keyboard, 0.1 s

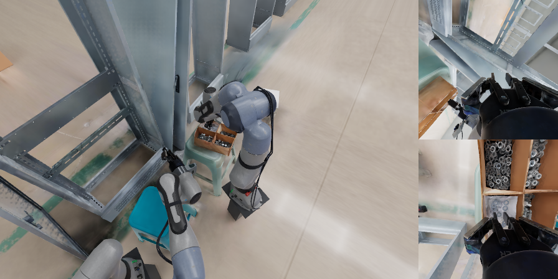R 4 1124 834, 0 100 -1, -39 -1 -92, 25. L -236 959 545, -52 20 83, -54 -84 -13, 38. Camera 1208, 0 84 54, 100 0 0

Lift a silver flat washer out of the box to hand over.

R> x1
